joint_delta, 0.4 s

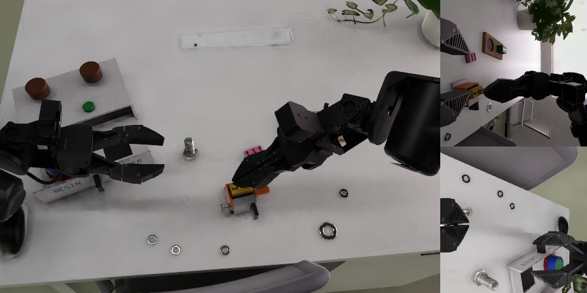R joints -75 -53 92 -102 -45 17 48, 425 -28 96, -11 70 -71, 99 16 0, 3. L joints -62 52 -87 -66 65 -24 -67, 476 126 131, 0 -97 -25, -100 0 0, 52. Camera 147 37 767, 47 -4 -88, -8 -100 0

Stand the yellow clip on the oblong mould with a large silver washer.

R522514509527514475494497 L500500500500500500500501
